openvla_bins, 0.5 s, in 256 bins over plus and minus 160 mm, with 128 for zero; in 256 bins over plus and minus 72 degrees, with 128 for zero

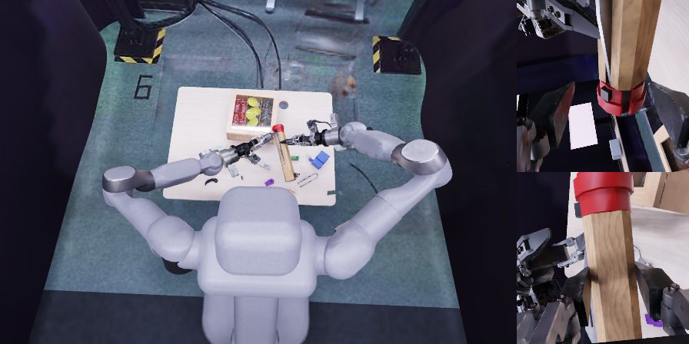R 114 -125 1303, -84 6 54, 54 4 84, 40. L 63 -154 1300, 87 -41 26, -19 21 96, 64. Camera 1374, 0 -30 -95

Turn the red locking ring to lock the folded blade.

149 88 150 133 149 120 0 123 129 127 128 128 128 186
